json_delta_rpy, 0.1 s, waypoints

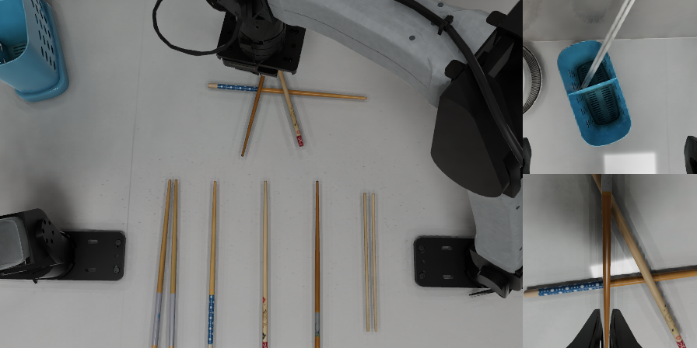R 268 16 70, 1 1 -100, -20 -98 -1, 8. L 278 352 294, 45 -2 -89, -2 -100 1, 98. Camera -2 6 712, 18 1 -98, 2 -100 -1

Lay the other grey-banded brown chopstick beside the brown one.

{"right": {"position": {"x": 8.2, "y": -0.8, "z": -11.2}, "rotation": {"roll": -0.8, "pitch": -0.9, "yaw": -1.1}}, "left": {"position": {"x": -0.1, "y": 0.1, "z": 0.1}}}
